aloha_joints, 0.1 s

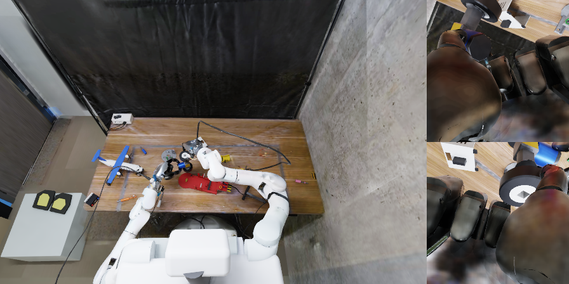R joints 7 -32 -70 -125 -29 -58 45, 531 93 269, 0 23 -97, -99 -14 -4, 61, tips -34 -127 241, -33 -202 243, -7 -144 142, 13 -146 138, 32 -150 128. L joints 78 35 5 -123 10 8 0, 510 137 183, 35 -81 -46, 92 39 1, 29, tips -33 150 232, -35 190 233, -12 152 144, 5 158 133, 24 162 123. Camera -106 -29 1373, 55 -2 -83, -2 -100 2
[1.366, 0.614, 0.091, -2.149, 0.183, 0.140, -0.007, 0.31, -0.033, 0.150, 0.232, -0.035, 0.190, 0.233, -0.012, 0.152, 0.144, 0.005, 0.158, 0.133, 0.024, 0.162, 0.123, 0.126, -0.555, -1.229, -2.183, -0.513, -1.019, 0.786, 0.64, -0.034, -0.127, 0.241, -0.033, -0.202, 0.243, -0.007, -0.144, 0.142, 0.013, -0.146, 0.138, 0.032, -0.150, 0.128]

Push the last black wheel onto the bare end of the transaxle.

[1.366, 0.614, 0.091, -2.150, 0.183, 0.140, -0.007, 0.00, -0.033, 0.149, 0.232, -0.035, 0.190, 0.233, -0.012, 0.152, 0.144, 0.005, 0.158, 0.133, 0.024, 0.162, 0.123, 0.116, -0.557, -1.234, -2.180, -0.516, -1.015, 0.779, 0.19, -0.034, -0.127, 0.241, -0.033, -0.202, 0.243, -0.007, -0.144, 0.142, 0.013, -0.146, 0.138, 0.032, -0.150, 0.128]
